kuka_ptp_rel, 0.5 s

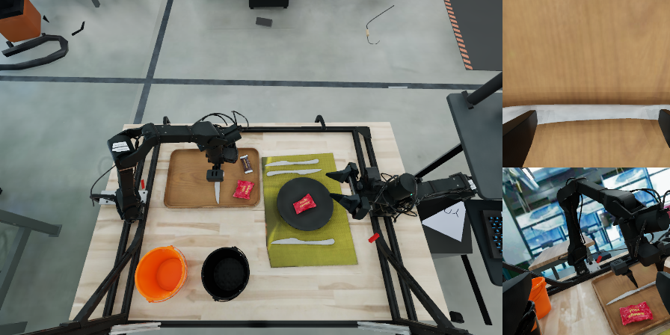R joints 11 1 2 7 19 20, 15 -224 236, 16 98 14, 92 -10 -37, 80. L joints 32 114 76 -51 0 32, 184 151 29, 1 -1 -100, -100 2 -1, 79. Camera -254 5 919, 44 1 -90, -1 -100 -2

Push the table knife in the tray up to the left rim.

L: PTP_REL {A1 2.60, A2 -2.31, A3 -5.00, A4 10.41, A5 4.90, A6 2.20}
L: GRIP(79.8)
